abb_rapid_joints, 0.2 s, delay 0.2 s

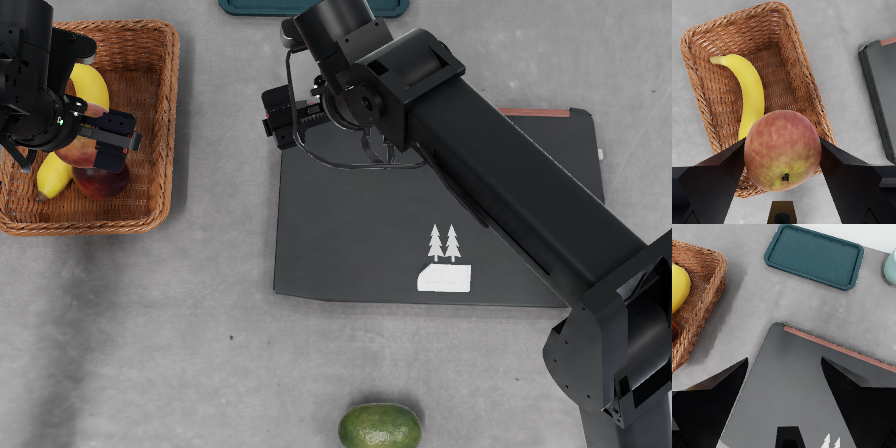R joints 35 123 117 -49 9 12, 468 -15 147, 52 19 -84, 34 -94 0, 84. L joints -6 107 93 -54 4 12, 436 252 128, 35 -10 -93, -29 -96 -1, 68. Camera -3 -4 848, 42 -2 -91, -1 -100 1
T_ROB_R: MoveAbsJ [34.5,123.3,116.6,-49.3,8.6,11.8], vmax, fine, tool0;
T_ROB_R: g_MoveTo 83.7;
T_ROB_L: MoveAbsJ [-5.5,106.8,92.9,-53.6,4.5,11.5], vmax, fine, tool0;
T_ROB_L: g_MoveTo 68.5;

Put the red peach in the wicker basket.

T_ROB_R: MoveAbsJ [27.6,124.6,119.1,-53.7,8.9,14.4], vmax, fine, tool0;
T_ROB_R: g_MoveTo 83.8;
T_ROB_L: MoveAbsJ [-5.4,121.1,111.2,-55.4,4.0,9.2], vmax, fine, tool0;
T_ROB_L: g_MoveTo 54.1;
